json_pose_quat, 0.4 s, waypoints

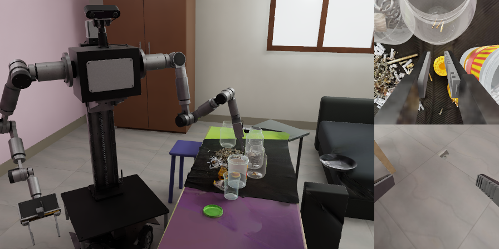R 393 -394 -48, 77 2 -64, 1 -100 -1, 92. L 434 588 156, 14 23 -96, 82 -57 -2, 16. Base. Camera 1653 -445 860, -82 47 -34, 50 87 0
{"right": {"position": [0.393, -0.394, -0.048], "rotation": [0.009, -0.904, -0.001, -0.427], "gripper": 0.092}, "left": {"position": [0.434, 0.588, 0.156], "rotation": [0.069, -0.878, -0.460, -0.113], "gripper": 0.016}, "base": [0.000, 0.000, 0.000]}

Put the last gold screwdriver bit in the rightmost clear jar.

{"left": {"position": [0.366, 0.529, 0.087], "rotation": [0.070, -0.870, -0.471, -0.124]}}
